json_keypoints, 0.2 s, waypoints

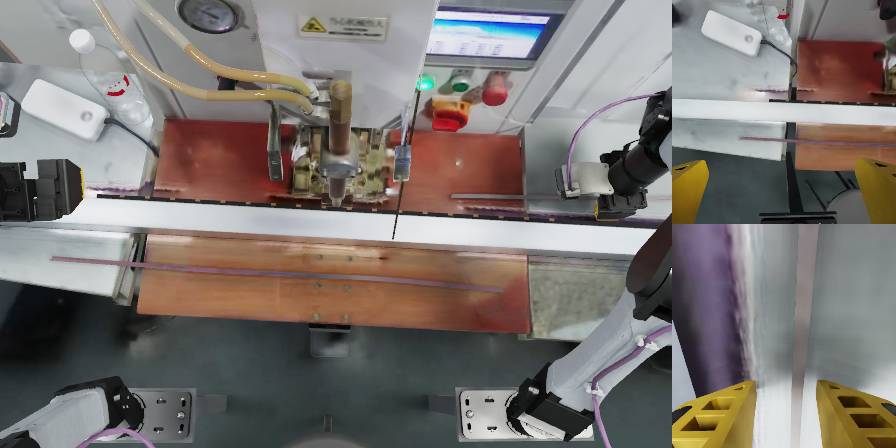R 350 -471 13, -3 2 -100, 100 1 -3, 33. L 270 347 296, 46 -1 -89, -1 -100 1, 93. Camera 37 -8 877, 30 -1 -95, 0 -100 1
{"right": {"points": [353.4, -472.8, 132.9, 323.1, -471.0, 13.8, 376.0, -470.6, 12.1]}, "left": {"points": [214.2, 349.0, 402.6, 269.5, 290.9, 296.9, 270.3, 403.9, 295.7]}}

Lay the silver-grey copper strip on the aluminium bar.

{"right": {"points": [357.3, -476.3, 130.4, 347.3, -475.9, 10.4, 367.3, -475.8, 10.4]}}
